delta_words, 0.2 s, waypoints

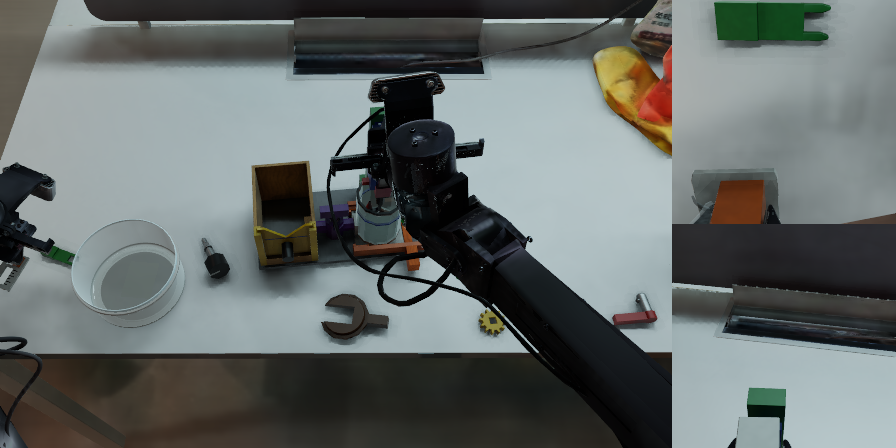R 68 565 481, -13 33 93, 99 1 13, 14. L -466 752 398, -9 100 -1, 94 9 -33, 16. Camera 852, 0 86 51, 100 0 0

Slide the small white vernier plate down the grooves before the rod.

R right 0 tipaway 0 close 14 L right 6 up 24 away 22 tipaway 8 ccw 6 tipleft 5 close 16
